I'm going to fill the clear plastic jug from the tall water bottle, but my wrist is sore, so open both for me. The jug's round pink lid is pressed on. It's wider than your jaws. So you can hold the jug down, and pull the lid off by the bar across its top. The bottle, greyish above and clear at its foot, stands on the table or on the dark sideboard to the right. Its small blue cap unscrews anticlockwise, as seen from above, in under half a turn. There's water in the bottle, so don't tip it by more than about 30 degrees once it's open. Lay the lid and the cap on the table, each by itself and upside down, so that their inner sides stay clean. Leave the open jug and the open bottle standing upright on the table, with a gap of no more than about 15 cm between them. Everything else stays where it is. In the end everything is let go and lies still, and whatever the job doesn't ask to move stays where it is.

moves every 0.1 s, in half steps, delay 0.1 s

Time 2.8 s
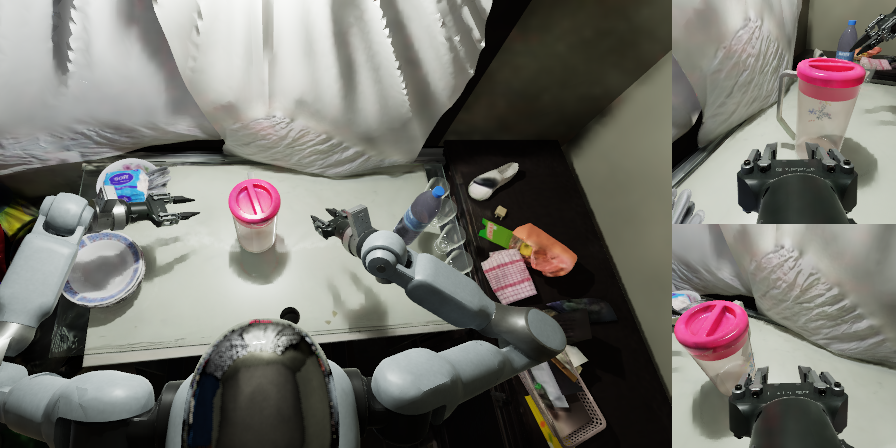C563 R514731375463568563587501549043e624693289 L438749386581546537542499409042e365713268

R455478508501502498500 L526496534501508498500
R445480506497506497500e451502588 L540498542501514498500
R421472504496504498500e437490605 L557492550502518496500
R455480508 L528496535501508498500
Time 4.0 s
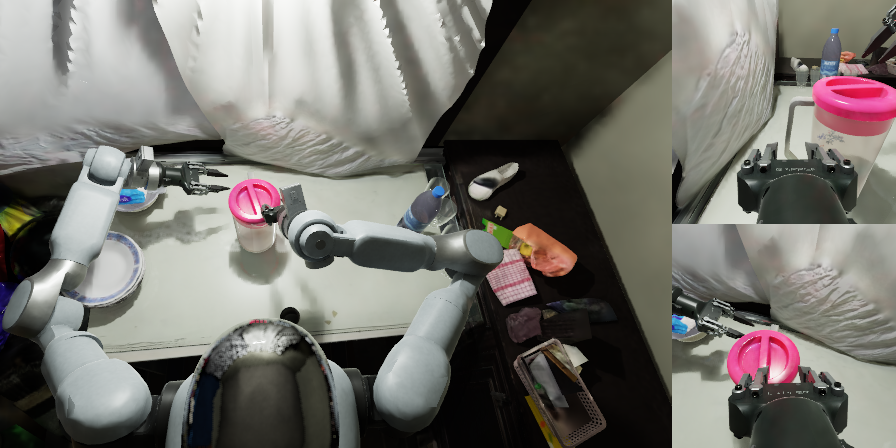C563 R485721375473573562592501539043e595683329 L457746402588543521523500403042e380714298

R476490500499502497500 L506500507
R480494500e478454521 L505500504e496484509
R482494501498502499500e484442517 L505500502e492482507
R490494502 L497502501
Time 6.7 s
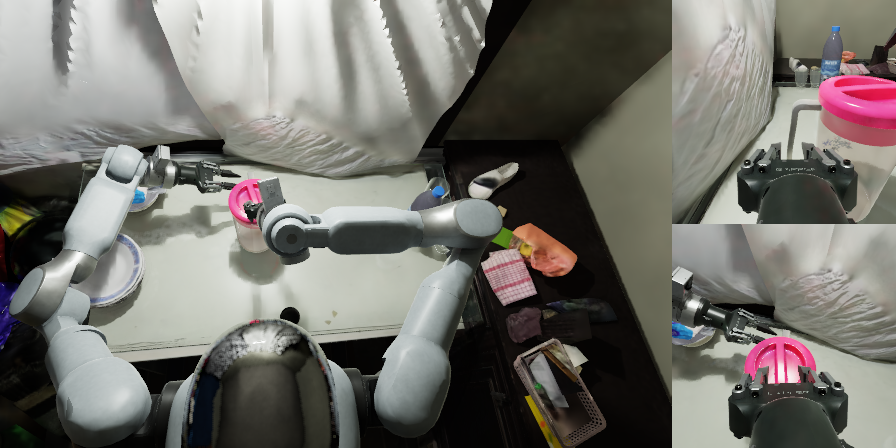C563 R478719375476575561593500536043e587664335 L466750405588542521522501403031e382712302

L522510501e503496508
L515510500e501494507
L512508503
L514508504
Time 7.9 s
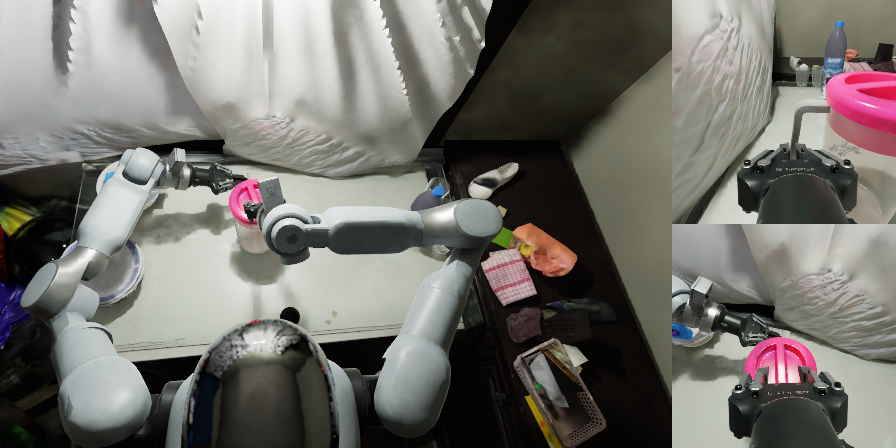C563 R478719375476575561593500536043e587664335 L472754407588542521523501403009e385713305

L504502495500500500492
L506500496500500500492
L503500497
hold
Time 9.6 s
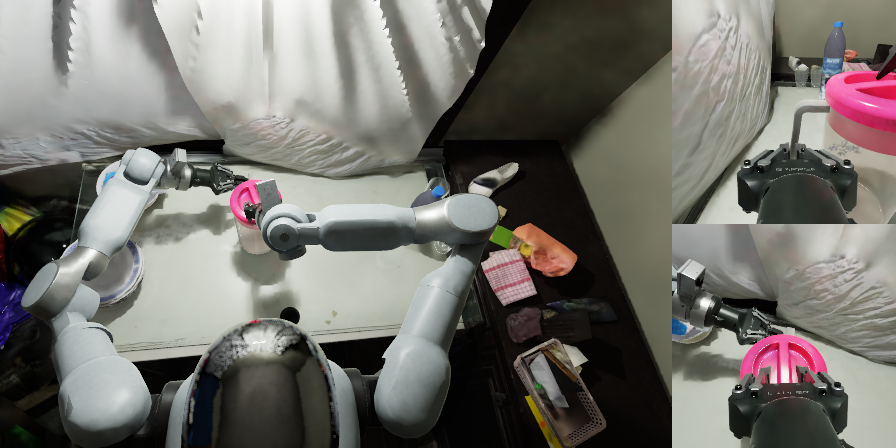C563 R475731380474575561592500539037e585661336 L473754407588542520522500403009e386713305

R499514506
R498514504
R498512504e495492502
R498512504e496490500
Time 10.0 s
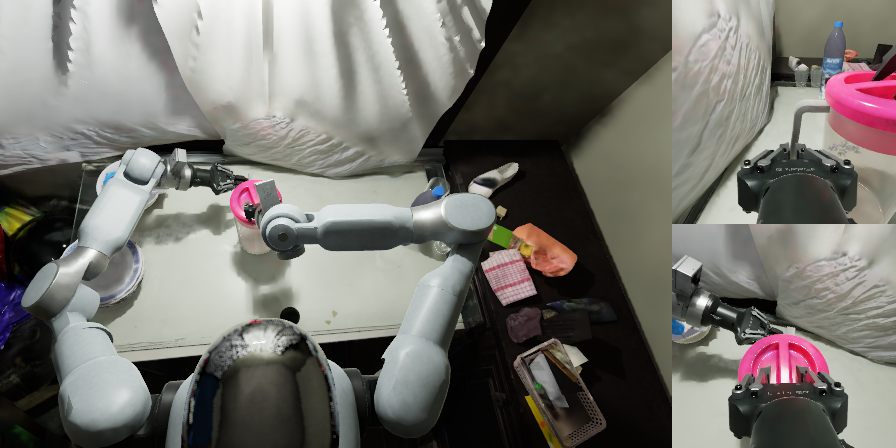C563 R475733381474575561592500539037e584661336 L473754407588542520522500403009e386713305

R500508504
R501506503500500500463
R499502502500500500463
R500502500500500500475
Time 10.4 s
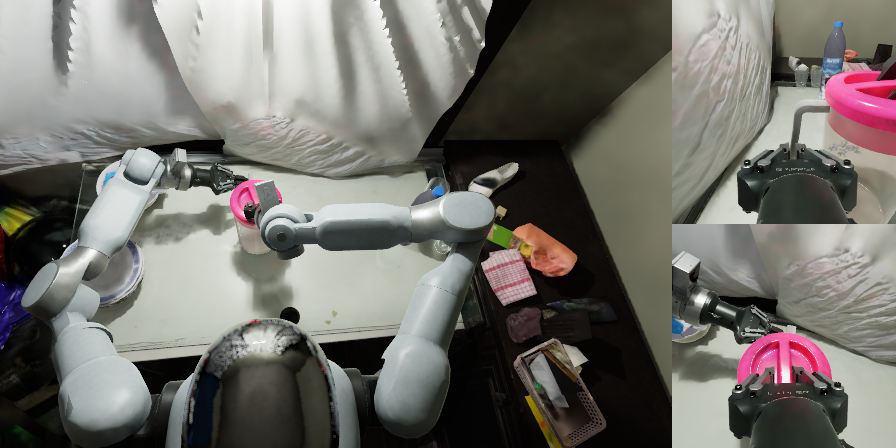C563 R475734382475575561592500538017e584660337 L473754407588542520522500403009e386713305

R498502499500498500484
R498502499500500500484
R498502499500500500484
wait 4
R500498500
R500496500
R500488500
R500478500
R500460500
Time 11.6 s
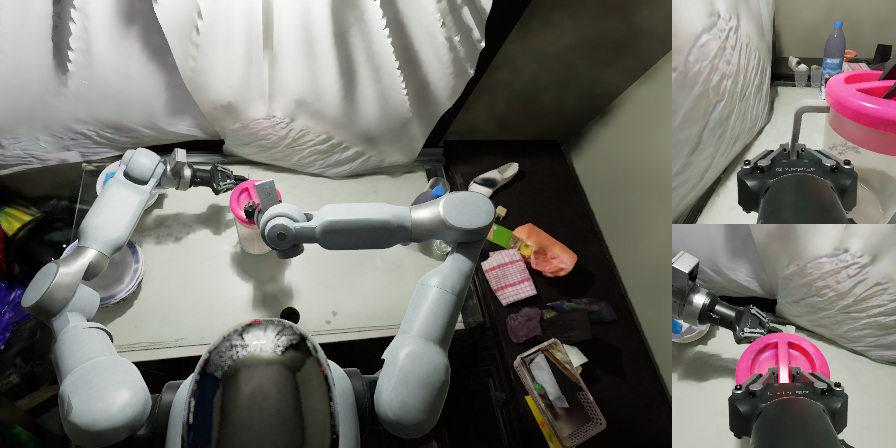C563 R475734382475576560592500539017e584659336 L473753406588542520522500402009e386714305

R497444501 L497502501
R495434502 L493504506
R497436501 L495500502
R501452503 L497498501
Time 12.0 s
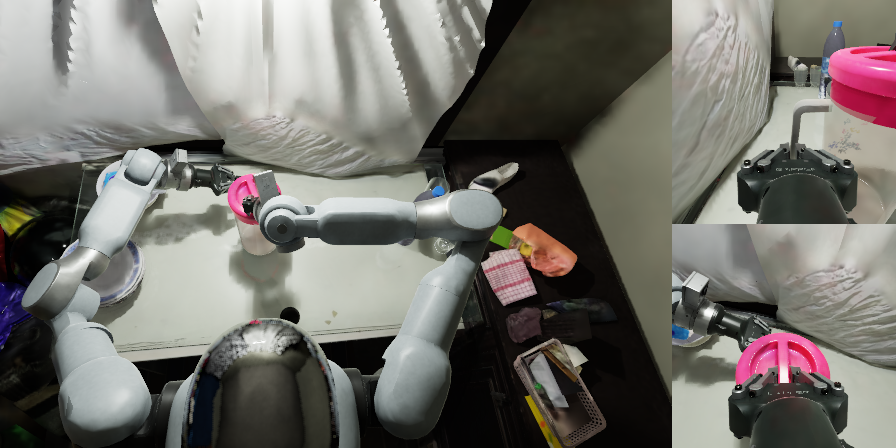C563 R474723381474576560592500539017e584655336 L473754406588543520522500403008e386714305

R505466504e503468493
R505484502e502476495
R505490504
R504496502
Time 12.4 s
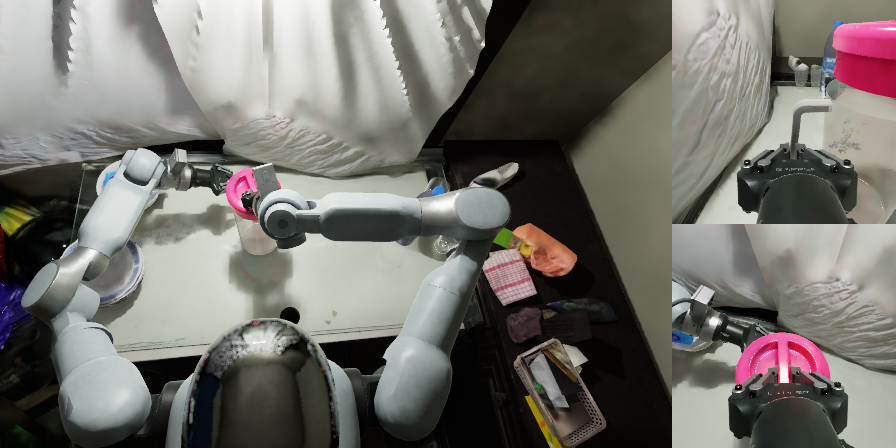C563 R475719382474575561592500539017e584651335 L473754406588543520522500403008e386714304

R504496502
R504496502
hold
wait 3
R500490500501500503490 L500500500500500500521
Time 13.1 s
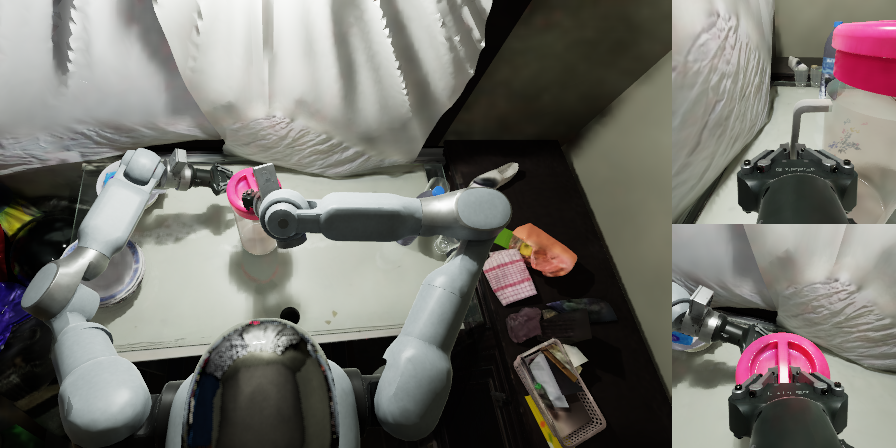C563 R475719382475575561592500539017e586651334 L473754406588543520522500403008e385714304

R501480498501498507490 L500500500500500500521
R502460496503496519490 L500502500500500500517
R504448495503496528490 L500504500499500502505
R506444492505496533490 L490500498
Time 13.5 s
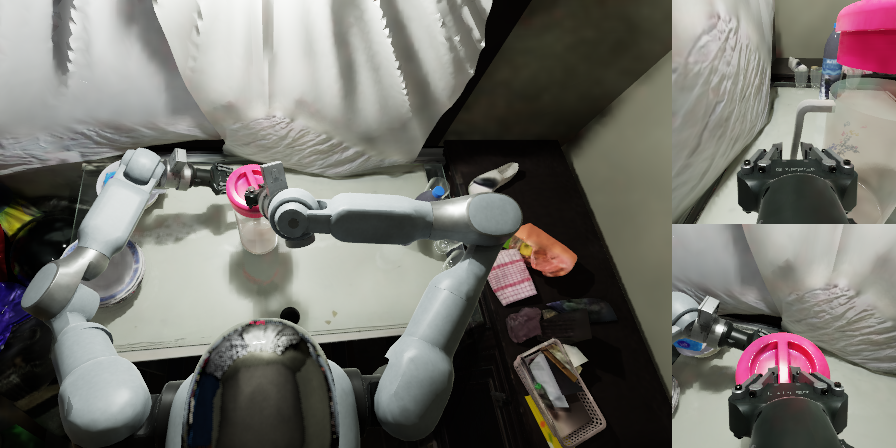C563 R475712381465571561591510541017e593652330 L473753406588542520522500403028e385713304

R507448490506494536490 L482494496
R508454488503494537490 L459482493
R509458491503494537490 L446470489
R506462492504494535490e559554448 L439460494501500494500
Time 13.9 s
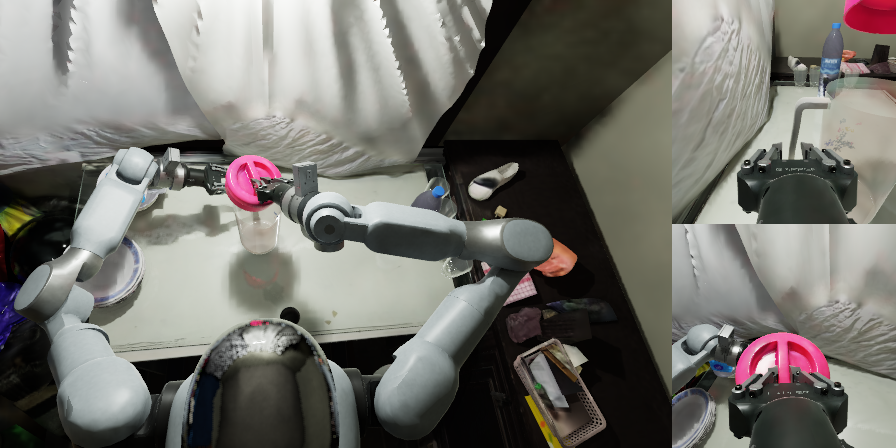C563 R475701380444556561583532546017e607659320 L465751405588543520522500403028e382712303

R508470493503496532490e551552451 L445454495499502488500
R505482494503496523490 L456468500500500491500
R505484494504496521490 L460460502499498487500
R502480495504496526490 L465446495496500479500
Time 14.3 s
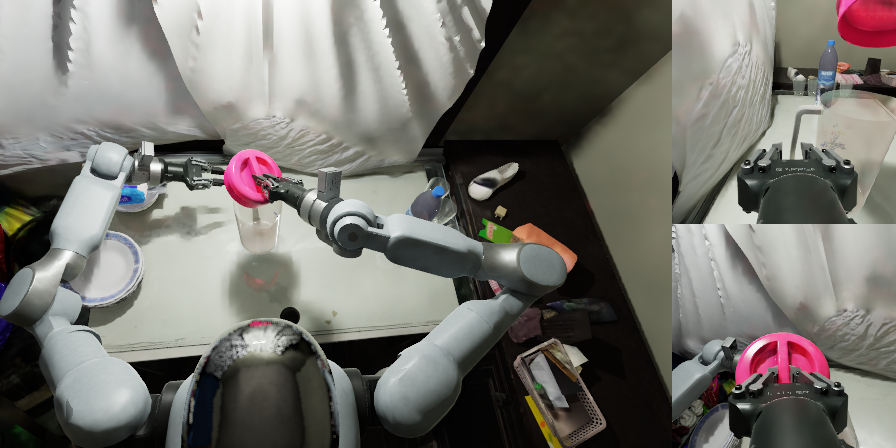C563 R476695378433542561574546550017e616666311 L457741404592535519521498402028e379710301

R506486496503498523490 L464454497496500479500
R506488496503496523490 L472456489496500479500
R503484493504494526490 L479446478496502474500e481494483
R506490496503498523490 L482452477497502477500e480490482
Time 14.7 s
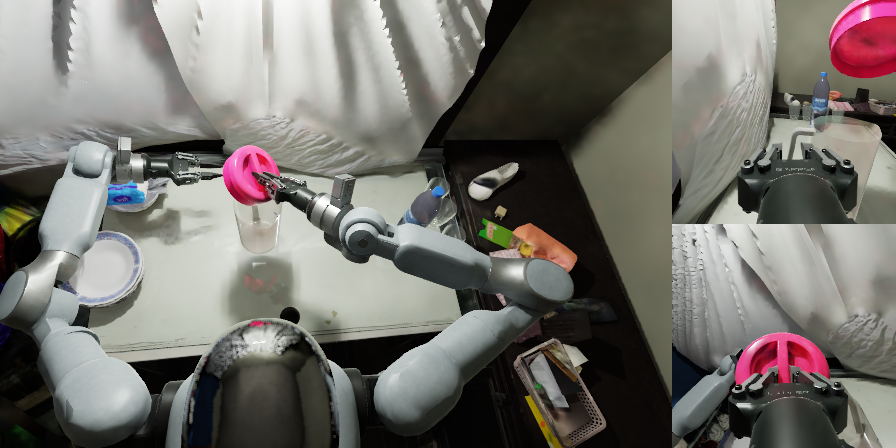C563 R477690378424527560562557554017e620671305 L452728401597517517519492402028e377710299

R503494497503498523490 L490460469497502481506
R502494495503496523490 L498452460499504478505
R505498498503496523490e510532478 L503454455499504478500
R506498501503496523490e506534481 L507454455499504478500
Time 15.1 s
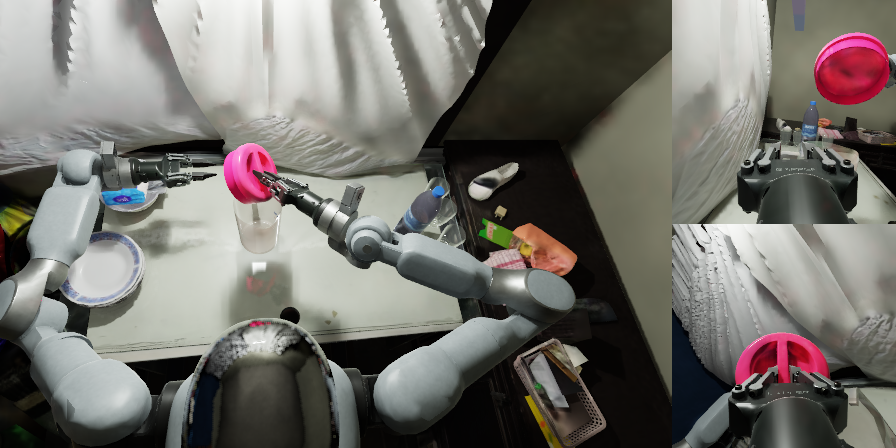C563 R477687376419511558550565558017e623675300 L450718394599502516516488402032e373710293

R506500501503498523490 L511452448498504479500
R505500502503498523490 L513452447498504479500e479502460
R504502500503496523490 L517454444499504478500
R505504502505496524490 L520460441500506480500
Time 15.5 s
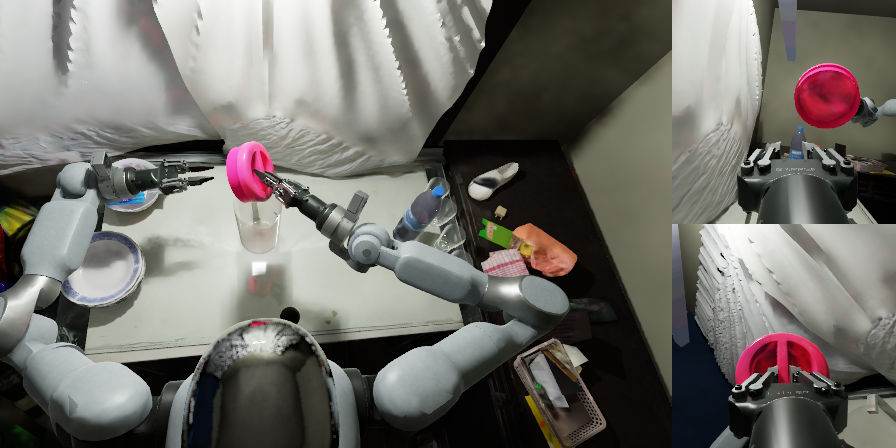C563 R478685376417495556536571561017e623681298 L452707384598485514512485402032e370712285

R504506502505496524490 L520462441500506480500
R500510500503496523490 L519456443500504480500
R501508498503496523490 L523460440499504482500
R501508498504496521490 L525462441499506482500
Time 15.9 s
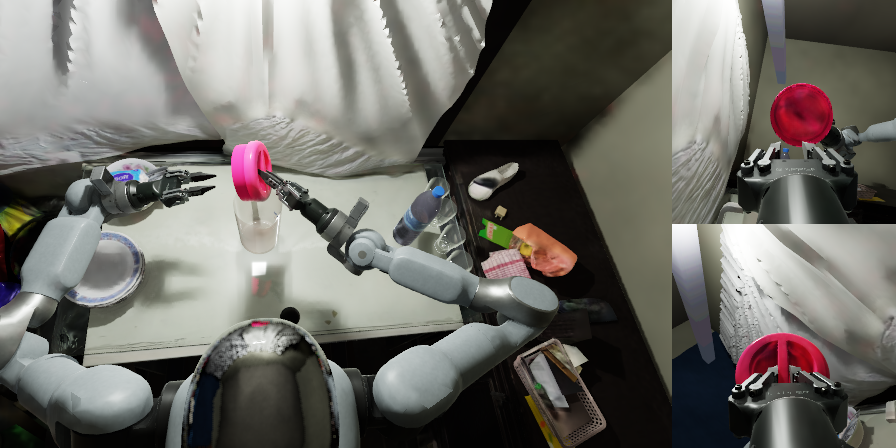C563 R478684375418477553521573565017e622686298 L456699373595471511507483402032e368713278

R499510502501498512490e490532502 L516476464500504489500
R499510502501498512490e490532502 L514482469500502491500
R500502500502498514490 L510478467500502489500
R499506502501498513490 L514482465500504489500
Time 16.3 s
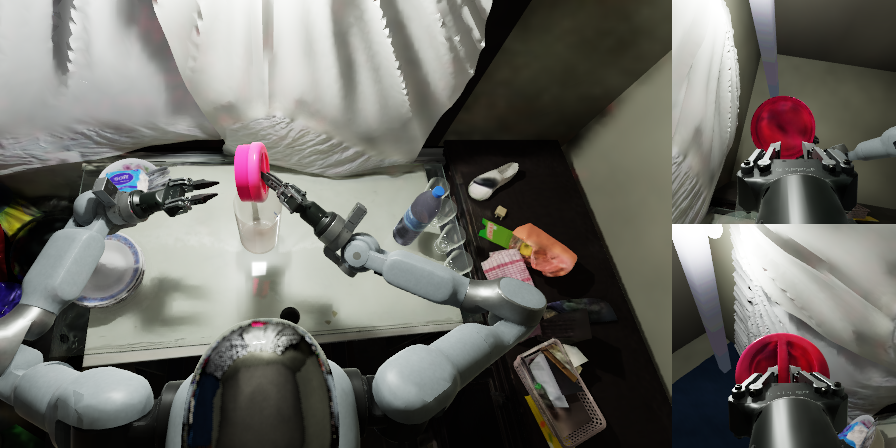C563 R479685375420468551513574566017e620691299 L459694365593463509503483401032e366714272

R500504500501498512490 L512484473500502491500
R499504502502500510490 L509488480
R499504502501500507490 L507490484500502496500
L506490487
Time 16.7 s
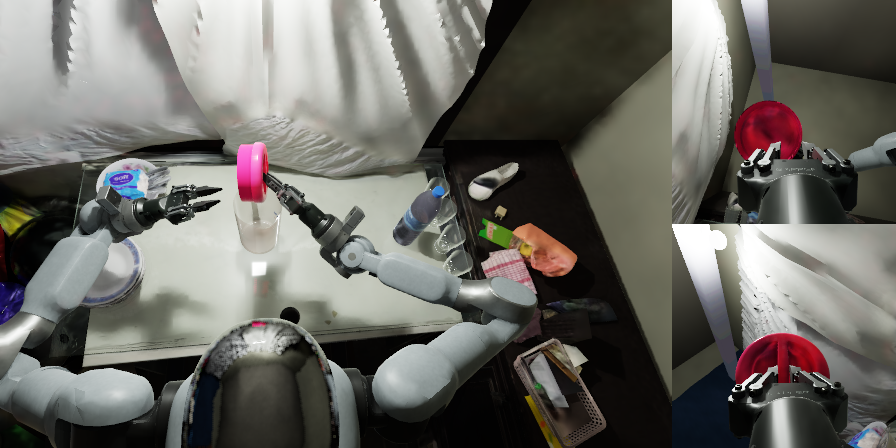C563 R479686375422462550507574567017e618695300 L460691361591459508501483401032e366715269

R500502500500498504490 L506494487500500496500
R498500499502498505490 L506494487
R497502501502500505490 L505496489501502498500
R499500497502500505490e493520497 L502494490502502496500
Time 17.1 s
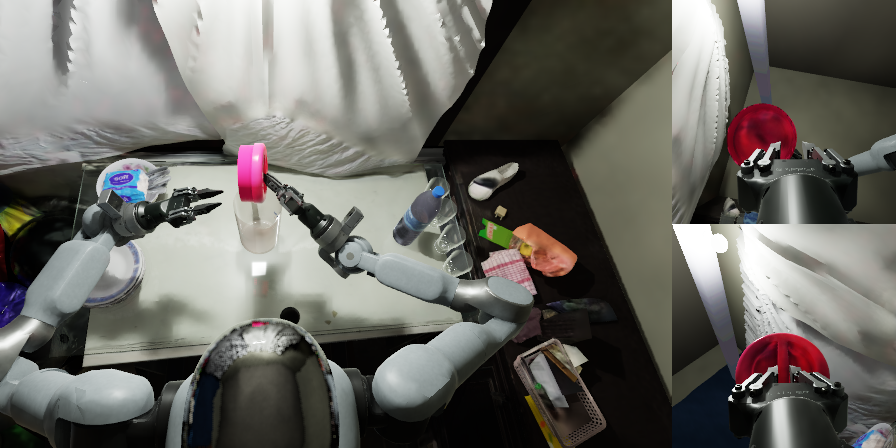C563 R479686375423460549505573568017e617696300 L461690358590457507500483401032e365715268

Re495520496 L503494493
L502498495
hold
hold
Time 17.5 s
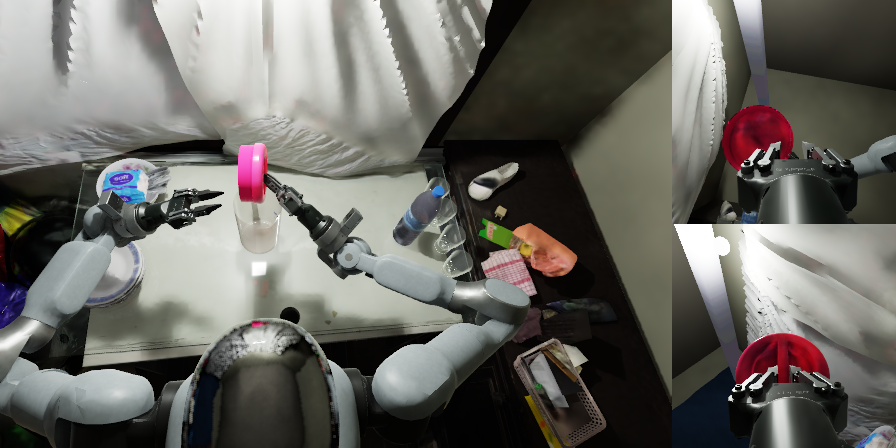C563 R479686375423459549504573568017e617698300 L461689357589456507499484401032e366715268

hold
hold
hold
hold
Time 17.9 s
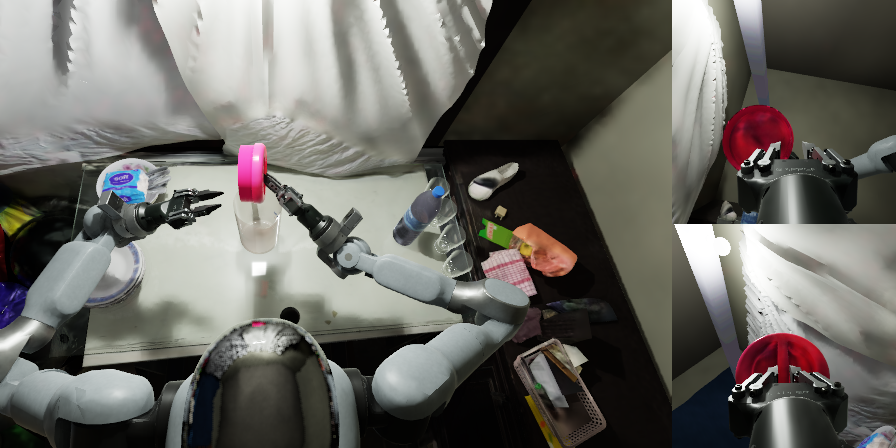C563 R479686375423458549504573568017e617698300 L461689357589456507499483401032e366715268

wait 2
L511496500
L520494500
L533488500
L539486500
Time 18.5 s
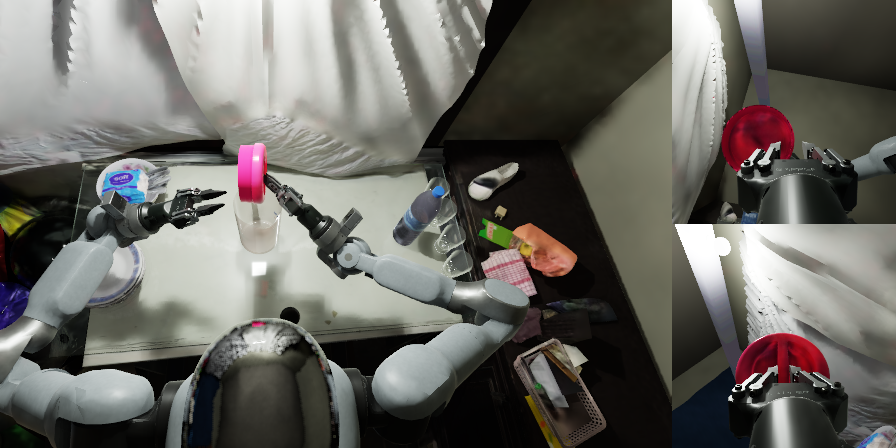C563 R479686375423458549504573568017e617699300 L465688358589456508500483401032e366716269

L538486499
L529490498
L524490500
L520492500
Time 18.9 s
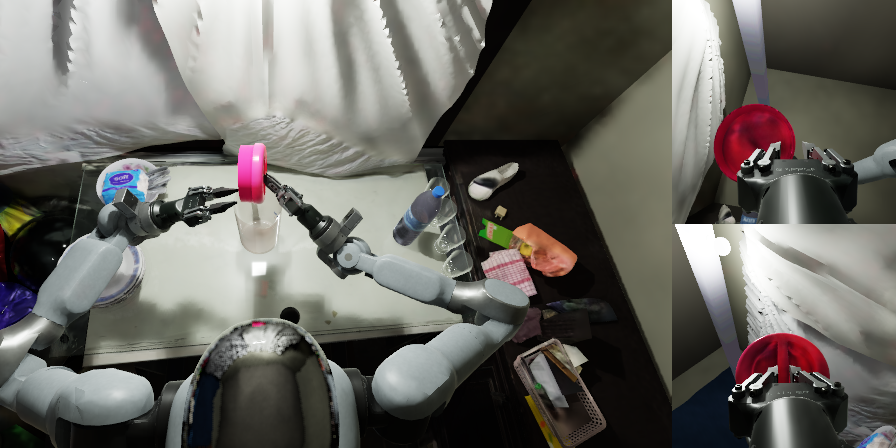C563 R479686375423458549504573568017e617699300 L471685358589456507500483401032e368717270

L516494498
L515496500
L513496499
L512496499
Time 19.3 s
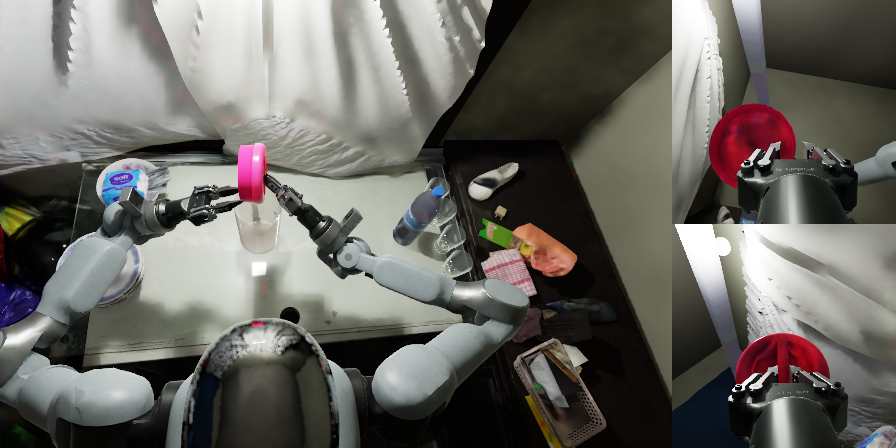C563 R479686375423458549504573568017e617699300 L473684358589455507500484401032e369718271

L513496499
L511496500
L506498501500500500468
L504500500500500500468
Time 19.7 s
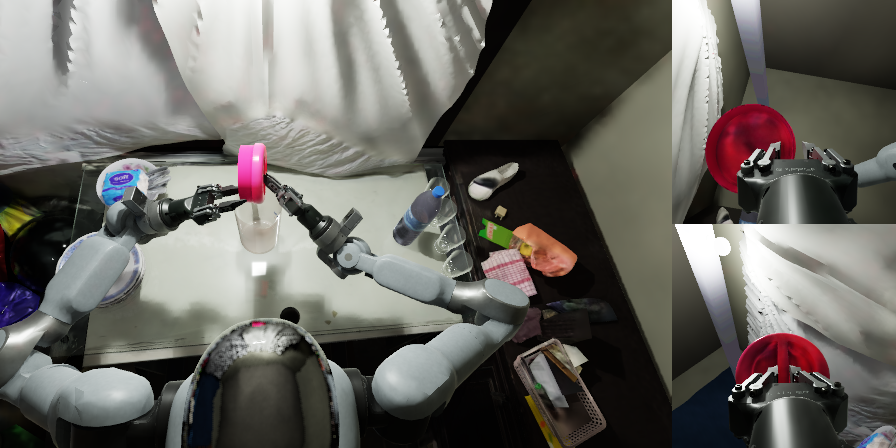C563 R479686375423458549504573568017e617699300 L475683358589455507500483401021e369718272

L503500499499500502479
hold
hold
hold
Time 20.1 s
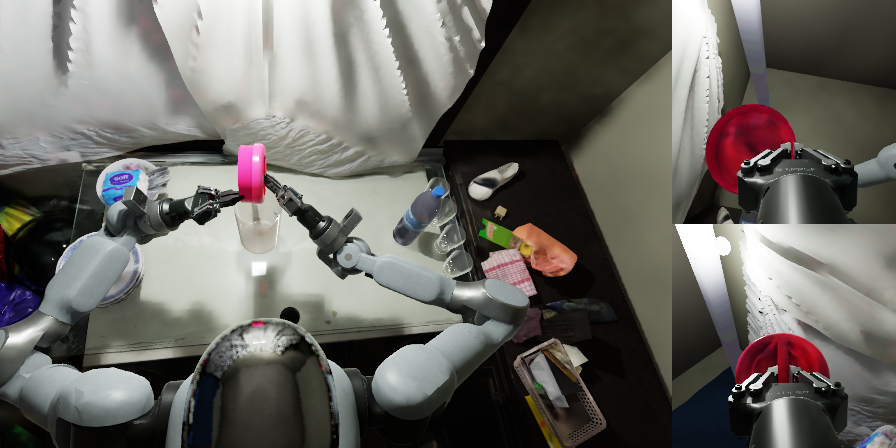C563 R479686375423458549504573568017e617699300 L475683358589456507500483401005e369718272

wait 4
R501500503499500502520
R501500503499500502520
R500500500500500500516
R499500497500498500505
hold
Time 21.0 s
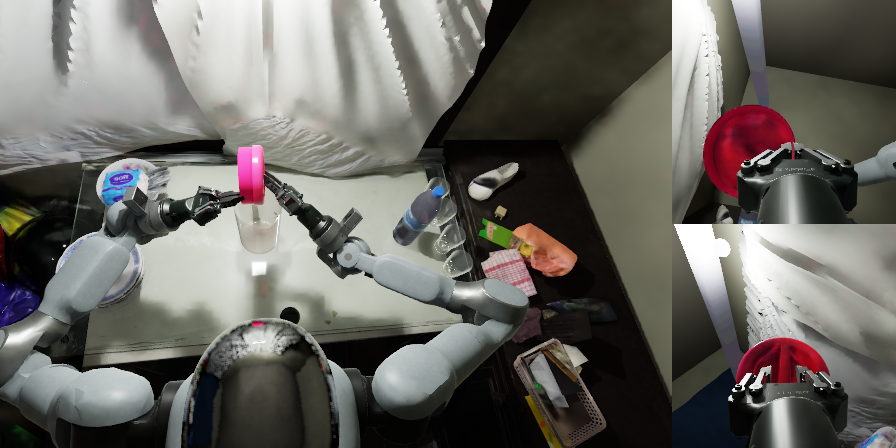C563 R479686375423458549503573568035e617699300 L476684358590456507500483401004e369718272

hold
hold
R512504499 L495500502
R522506495 L491500500
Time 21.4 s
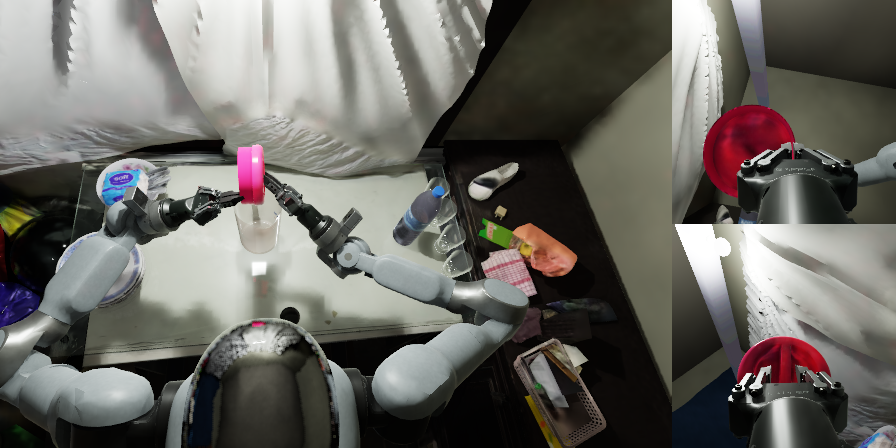C563 R479685375423458548503573568036e618698299 L475684358590456507500483401004e368717272

R546514490501502498500 L477508496500500504497
R560520483499504497500 L465518495500500509497
R542516490 L474514499501500507497
R530530487498508495505e516498464 L471526496502502516497
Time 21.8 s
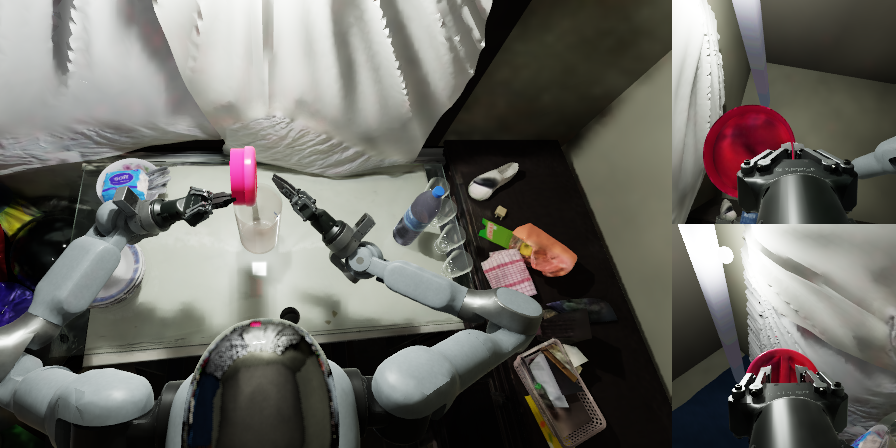C563 R489688373424459550505573568036e622695292 L470686358591460508501484401004e365714270

R536546483500512491505e520498456 L457542487501502527497
R534546487498512490500 L459534494501500522497
R528548491497516488509 L464534492501500522497
R528558486498520484508 L461546489501502527497
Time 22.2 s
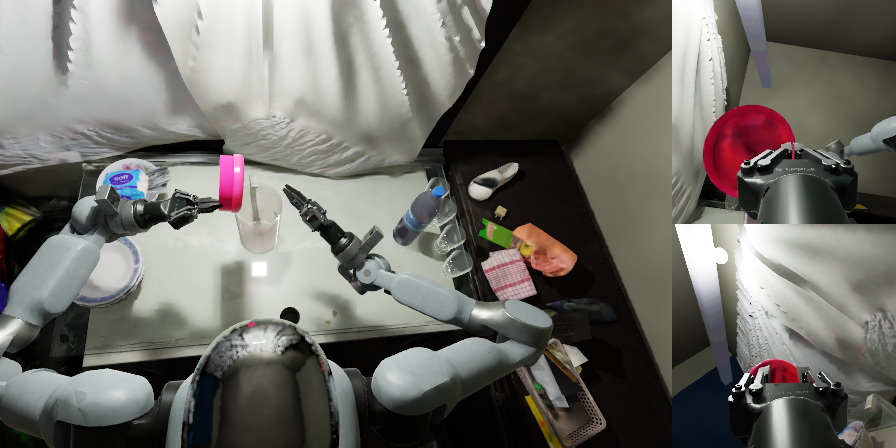C563 R495697371426464558518572567042e625694286 L463694356597476506502485401004e360707267

R525562483498518486505 L458544492502500525497
R528560486496518485509e510506463 L462544492502500525497
R534562487497520483508e510506458 L461552489502502529497
R535554490498520486505 L462546492501502527497
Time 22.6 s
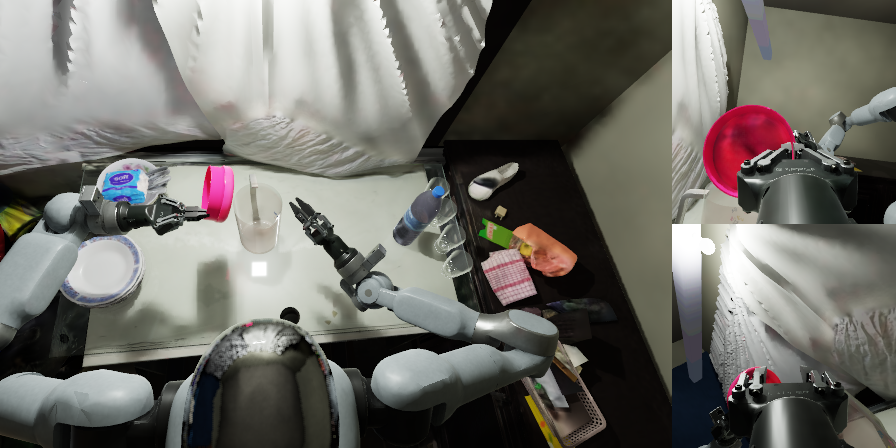C563 R502709369432473568536569563054e627694280 L454704354600496505505487401004e357699264

R535554490496518485509 L464546492502502525497
R541556488497520483508 L462554492501502527497
R538552489497518483506e507504466 L466548493500502524497
R540550490496518485509e506506463 L468548494502502525497
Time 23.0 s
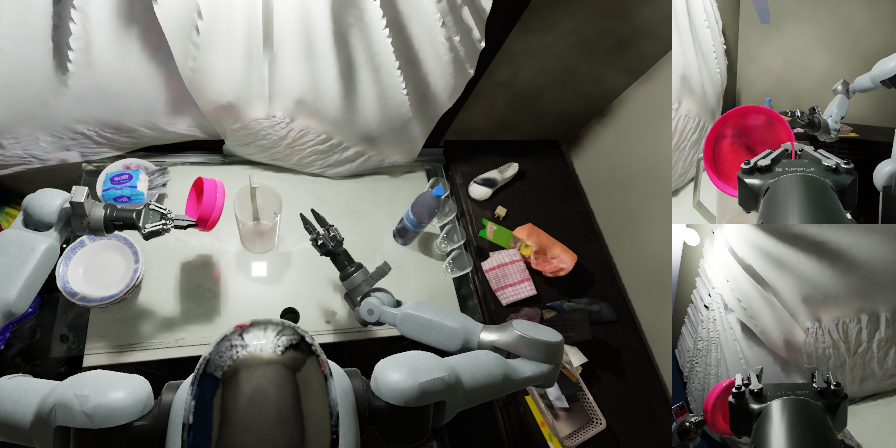C563 R509720368439482578552565556062e629693275 L447714352599514504506489401004e354693262

R552550493497522483508 L468554492502502529497
R545546492497520483505 L470548493501502527497
R547542493498518486509 L475548491502502525497
R555542494498520484508 L475556491501502527497
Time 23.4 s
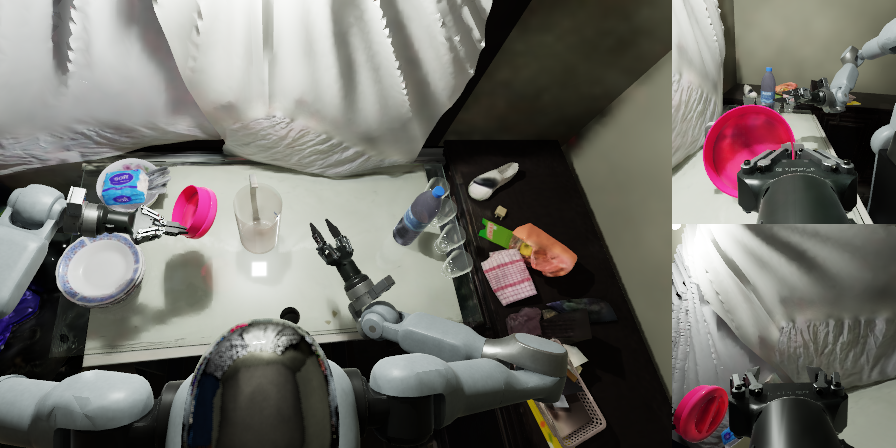C563 R519729367450489586567558546071e629694268 L440725351594534504507492401004e353690262

R554544496497520483506 L477550492500504524497
R556540497497518483510 L481550494502504525497
R561538497497520483509 L481556494502504525497
R561536497497520483506 L484552493502504525497
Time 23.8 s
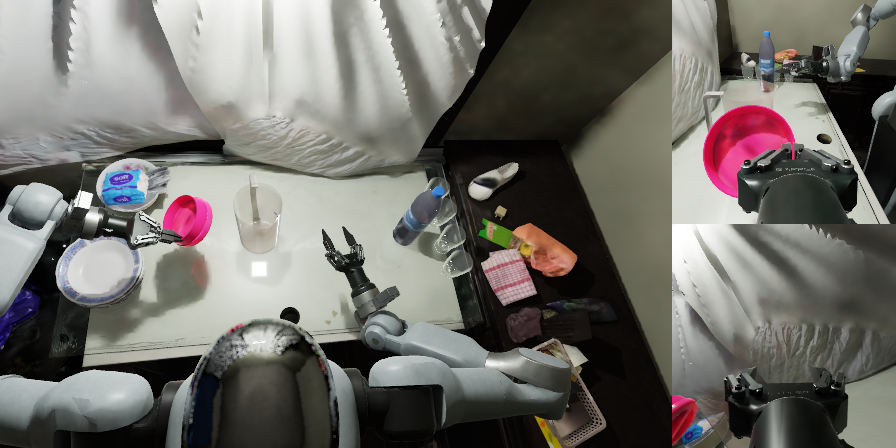C563 R531737367462497592580549535084e630694261 L435737350586551502506494400004e353688262

R560532499497518483509 L485552495502502525497
R565530501497518483508 L487552494502504525497
R567530502497518483506e501494474 L488554492502504525497
R568528500497518483508e500494476 L493552497502504525497
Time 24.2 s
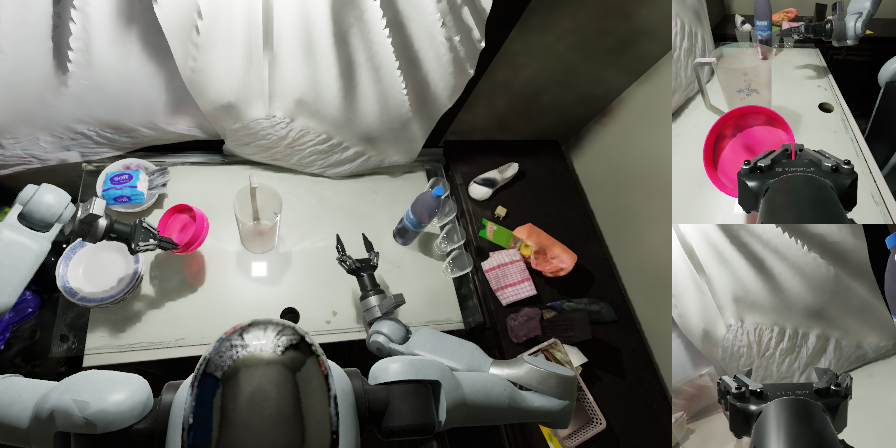C563 R544743367474502597589539523093e631692257 L430749350574567502505497400004e353688262

R572526502497520483507 L495554496500504524497
R571524504497518481505 L497554497503506523497
R541514501499510488500 L500532496501504513497e500494511
R543512502499510488500e499496482 L503530497501504513497e501496513
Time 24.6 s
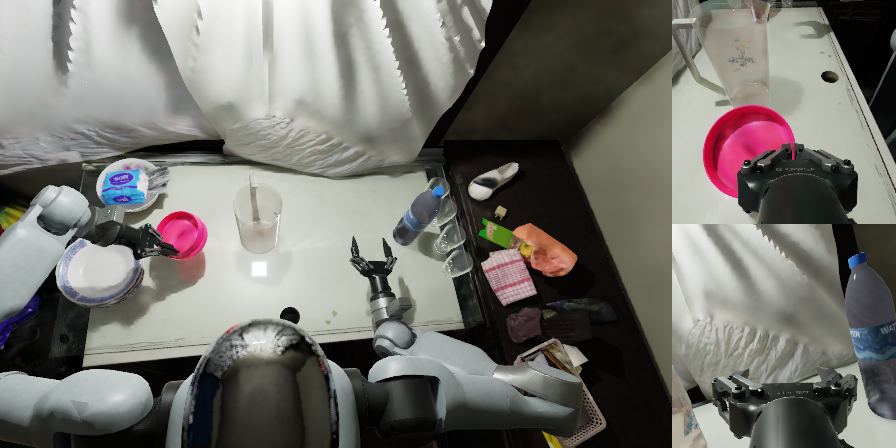C563 R557747368487506599595530511099e631690254 L429759349563577501503498400004e353690265

R562514504498514486500e501494478 L494546499501504522497
R574516505497518483500 L500554496500504524497
R548510502499512488500 L504534495502504514497
R547506504499510488500 L506528496501504512497
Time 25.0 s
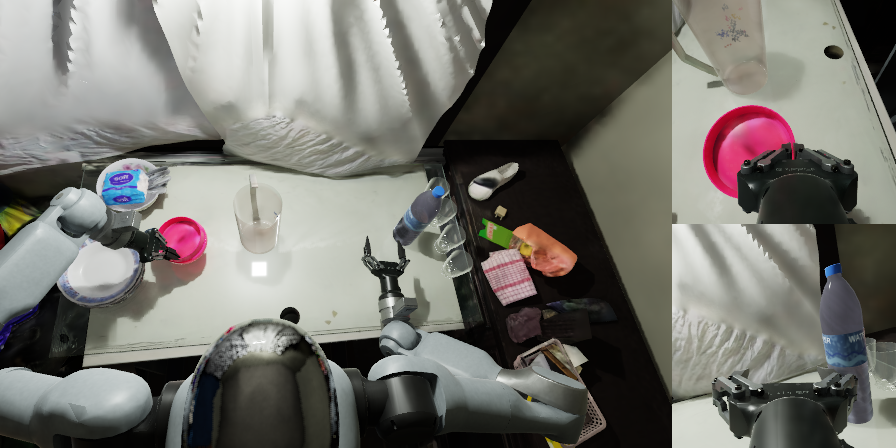C563 R569750368497508600598520501099e631689252 L427768349551586500502500400004e354691268

R563510507496514485500 L501540498501504513497
R573508509497516483500e500492485 L505546498501504513497
R546504505499510488500e497504477 L503530499500502509497
R543504502500510491500 L505520498
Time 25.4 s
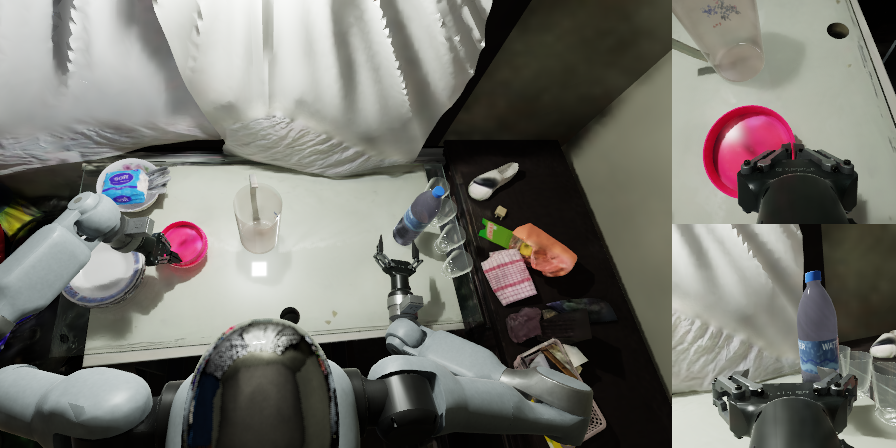C563 R581751370507509599599511492099e632687251 L426775349543590500500500400004e355693270

R545504503498510490500 L504518500501500503497
R544504505498508490500 L503522497e501496507
R535502505497506492500e499500487 L503518497e501494507
R530502502498506495500e496508479 L498512499
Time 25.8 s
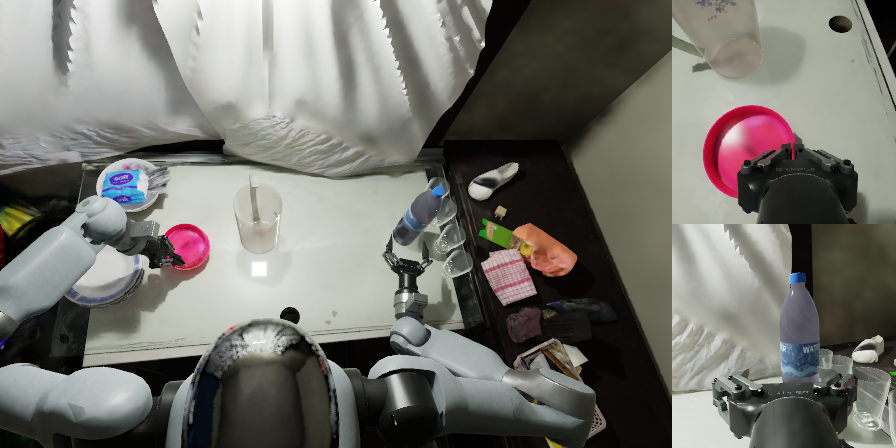C563 R589751371514510599599504486099e632686250 L427779349542591500500500400004e356693270

R524502500500506496500 L497510501
R520504500500504496500 L500510500
R515502500499504497500 L501510498
R513502501 L501508498
